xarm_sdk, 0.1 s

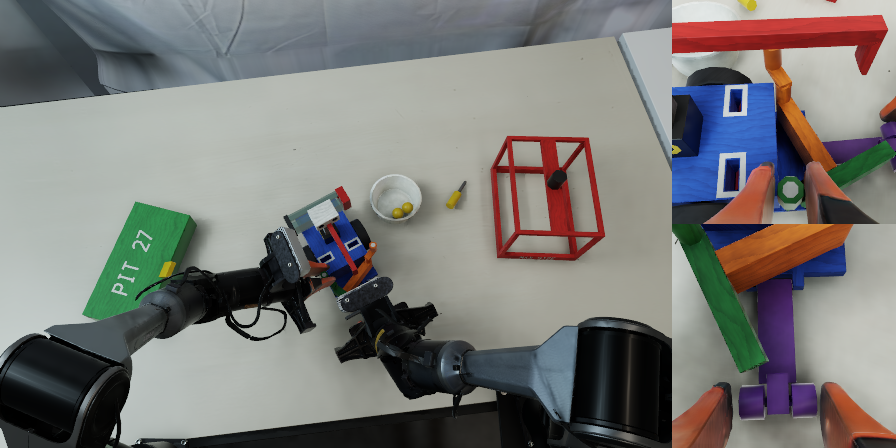R 179 -64 33, 44 8 -89, 31 -95 7, 38. L 253 13 81, 22 -79 -58, -96 -28 2, 12. Camera 9 -5 867, 39 -1 -92, -12 -99 -4
right.set_servo_cartesian([178.9, -64.1, 33.4, 175.5, -26.3, 19.9])
right.set_gripper_position(327)
left.set_servo_cartesian([252.9, 13.1, 81.3, 178.4, -54.6, -72.4])
left.set_gripper_position(103)

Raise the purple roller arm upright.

right.set_servo_cartesian([177.8, -61.8, 30.5, 175.5, -27.0, 20.3])
right.set_gripper_position(288)
left.set_servo_cartesian([241.0, 8.7, 77.5, 178.7, -54.2, -75.2])
left.set_gripper_position(57)
